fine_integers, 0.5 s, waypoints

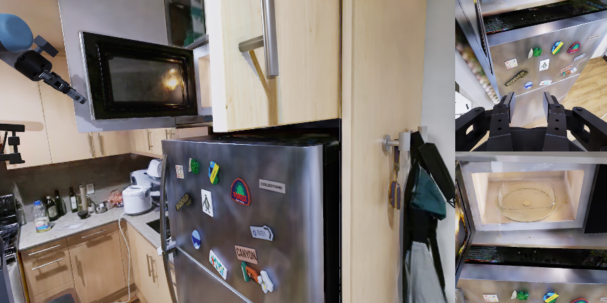R 285 196 100, 66 -31 -68, -42 -91 1, 36. Camera 102 -634 -3, 69 71 -13, 71 -70 -6
28468,19618,9973,26686,-5795,11536,3607

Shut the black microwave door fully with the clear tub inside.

28965,23690,10027,26563,-5944,11706,2195
